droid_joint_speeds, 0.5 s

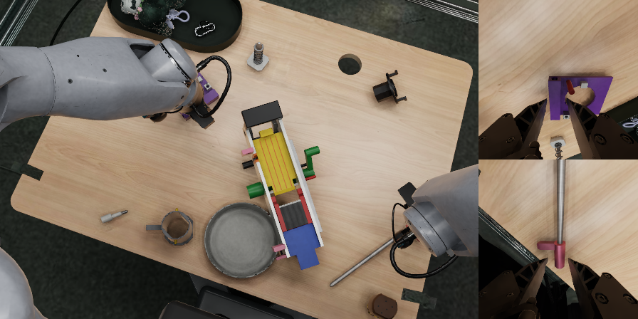R joints -2 -77 -81 -88 21 19 8, 356 -253 15, 23 -16 -96, 60 80 0, 33. L joints 30 -46 18 -75 98 -33 -11, 440 229 25, 27 -7 -96, 54 84 9, 33. Camera 93 23 937, 27 9 -96, 33 -95 0

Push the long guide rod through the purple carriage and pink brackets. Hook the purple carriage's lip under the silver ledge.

[0.00, -0.01, 0.00, 0.01, 0.00, 0.00, 0.01, 1.00, 0.00, 0.00, 0.00, 0.00, 0.00, -0.01, 0.01, 1.00]
